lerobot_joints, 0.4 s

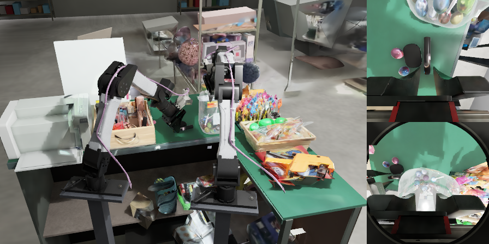R joints 5 126 121 -55 -13 -21, 509 -163 147, 46 26 -85, 49 -87 0, 37. L joints -23 119 79 -15 21 27, 425 1 22, 34 -53 -78, -83 -55 1, 36. Camera -804 -187 771, 86 11 -50, 13 -99 0
{"right_j1.pos": 4.7, "right_j2.pos": 125.8, "right_j3.pos": 120.6, "right_j4.pos": -55.5, "right_j5.pos": -13.0, "right_j6.pos": -21.3, "right_grip.pos": 43, "left_j1.pos": -22.9, "left_j2.pos": 119.4, "left_j3.pos": 78.6, "left_j4.pos": -15.4, "left_j5.pos": 20.7, "left_j6.pos": 27.0, "left_grip.pos": 42}

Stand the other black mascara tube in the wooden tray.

{"right_j1.pos": 4.3, "right_j2.pos": 128.2, "right_j3.pos": 136.2, "right_j4.pos": -67.2, "right_j5.pos": -14.0, "right_j6.pos": -21.1, "right_grip.pos": 42, "left_j1.pos": -22.9, "left_j2.pos": 119.7, "left_j3.pos": 78.2, "left_j4.pos": -14.8, "left_j5.pos": 20.7, "left_j6.pos": 27.0, "left_grip.pos": 43}
